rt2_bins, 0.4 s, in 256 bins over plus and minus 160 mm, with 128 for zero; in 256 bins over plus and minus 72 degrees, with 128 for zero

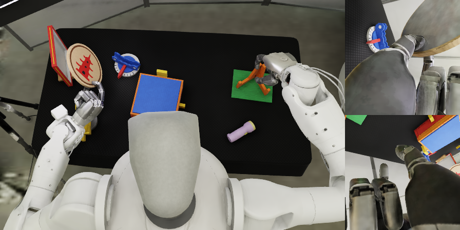R 459 -298 278, 14 23 -96, -99 9 -13, 30, tips -43 -77 199, -40 -114 199, -22 -79 98, -2 -81 91, 17 -86 81. L 430 304 223, 99 14 1, 11 -87 49, 8, tips -38 88 190, -39 104 191, -24 80 97, -4 80 92, 15 86 82. Camera -12 -11 1218, 31 1 -95, 3 -100 0

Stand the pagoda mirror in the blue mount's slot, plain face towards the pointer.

0 128 141 126 141 130 125 170 128 128 128 128 128 128 128 128 128 128 128 128 128 128 128 135 123 126 141 121 131 255 128 128 128 128 128 128 128 128 128 128 128 128 128 128 128
